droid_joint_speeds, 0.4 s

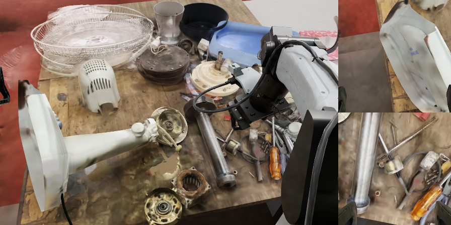R joints -9 92 79 -64 -7 -31, 336 -263 163, 24 8 -97, 39 -92 2, 76. L joints 13 77 98 -83 5 11, 276 277 321, 48 2 -88, 2 -100 -1, 98. Camera -99 -53 681, 67 -3 -74, -4 -100 0

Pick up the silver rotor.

[0.05, 0.30, 0.05, 0.05, 0.05, -0.32, 0.32, 0.00, 0.00, 0.00, 0.00, 0.00, 0.00, 0.00]
